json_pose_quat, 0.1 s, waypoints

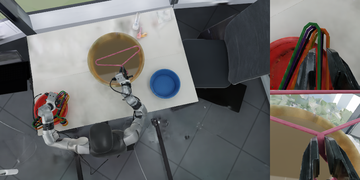R 438 -166 240, 99 -2 -12, 2 -94 33, 11. L 329 285 159, 48 -29 -83, -50 -87 1, 16. Camera 25 -171 1478, 20 -4 -98, -20 -98 0
{"right": {"position": [0.438, -0.166, 0.240], "rotation": [0.120, 0.738, 0.120, 0.654], "gripper": 0.011}, "left": {"position": [0.329, 0.285, 0.159], "rotation": [0.081, 0.924, -0.244, 0.284], "gripper": 0.016}}

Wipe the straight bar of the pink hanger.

{"right": {"position": [0.440, -0.158, 0.247], "rotation": [0.122, 0.733, 0.108, 0.660], "gripper": 0.000}, "left": {"position": [0.328, 0.285, 0.159], "rotation": [0.084, 0.923, -0.245, 0.283], "gripper": 0.017}}
